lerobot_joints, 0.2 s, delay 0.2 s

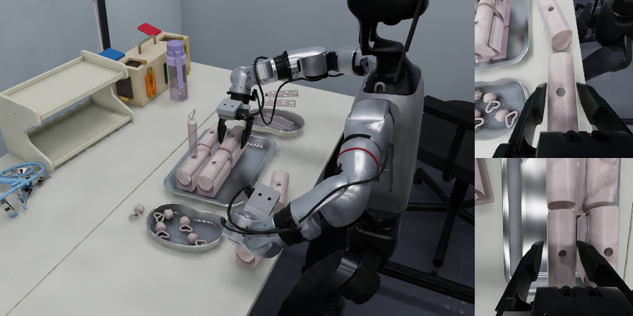R joints -81 -31 72 41 27 21 64, 344 -27 48, -2 49 -87, 100 3 0, 53. L joints 3 85 -24 21 -36 -48 -68, 164 243 48, 8 -72 -69, -98 5 -17, 46. Camera -73 907 735, 32 -75 -58, -92 -40 0
{"right_j1.pos": -81.3, "right_j2.pos": -30.7, "right_j3.pos": 72.5, "right_j4.pos": 40.9, "right_j5.pos": 27.3, "right_j6.pos": 21.1, "right_j7.pos": 63.9, "right_grip.pos": 64, "left_j1.pos": 3.4, "left_j2.pos": 84.7, "left_j3.pos": -23.5, "left_j4.pos": 20.9, "left_j5.pos": -36.5, "left_j6.pos": -47.8, "left_j7.pos": -68.0, "left_grip.pos": 56}

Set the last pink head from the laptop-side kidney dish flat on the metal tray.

{"right_j1.pos": -83.2, "right_j2.pos": -34.9, "right_j3.pos": 71.9, "right_j4.pos": 37.4, "right_j5.pos": 28.3, "right_j6.pos": 22.3, "right_j7.pos": 66.5, "right_grip.pos": 64, "left_j1.pos": 6.1, "left_j2.pos": 90.5, "left_j3.pos": -21.9, "left_j4.pos": 17.5, "left_j5.pos": -42.1, "left_j6.pos": -46.8, "left_j7.pos": -68.6, "left_grip.pos": 39}
